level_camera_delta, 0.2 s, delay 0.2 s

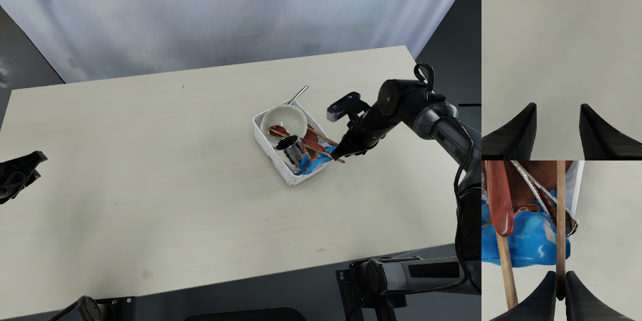R 259 587 334, -7 99 9, 82 1 57, 6. L -450 534 235, -17 87 46, 78 -17 61, 30. Camera 718, 0 89 46, 100 0 0

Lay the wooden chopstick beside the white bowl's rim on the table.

R512468482504500503494 L500500500500500500501
